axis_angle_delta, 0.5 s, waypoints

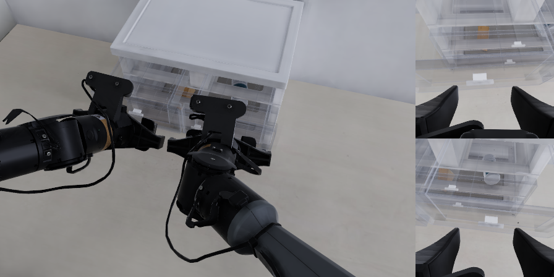R 364 -8 179, 73 7 -68, 11 -99 1, 62. L 360 160 173, 70 -5 -72, -7 -100 0, 61. Camera 33 -78 692, 53 16 -83, 28 -96 0

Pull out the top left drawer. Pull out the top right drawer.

right position: -3.0 -1.5 0.7; rotation: -0.98 0.04 -0.18 0.6; gripper: 6.2
left position: -2.8 1.6 1.2; rotation: 0.18 -0.74 0.65 0.9; gripper: 6.2
